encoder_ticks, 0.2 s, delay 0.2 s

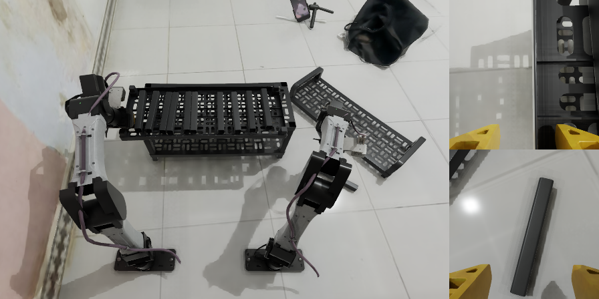R joints -24 114 100 -72 35 83, 322 -465 140, -18 -54 -82, -95 31 0, 52. L joints 14 98 102 -63 7 11, 413 302 246, 52 1 -85, 3 -100 0, 35. Camera -117 -35 940, 51 -1 -86, 0 -100 2
1774,3345,3181,1228,2445,2995,52,2210,3163,3206,1332,2129,2169,35

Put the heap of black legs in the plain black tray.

1727,3451,3233,1216,2426,3103,53,2210,3163,3206,1332,2129,2169,34
